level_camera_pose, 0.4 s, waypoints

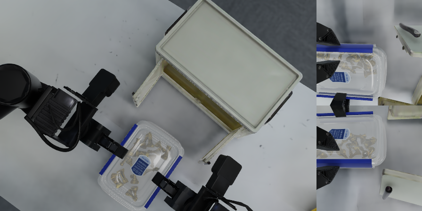R 11 866 -33, -38 88 28, 72 47 -51, 30. L -101 864 45, 38 89 -26, 73 -46 -50, 29. Camera 954, 0 98 18, 100 0 0
R503717242462588528572547449030 L475716261538589474573454450029

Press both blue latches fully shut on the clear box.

R498714244457585530569552451024 L478713257543585470570448451024
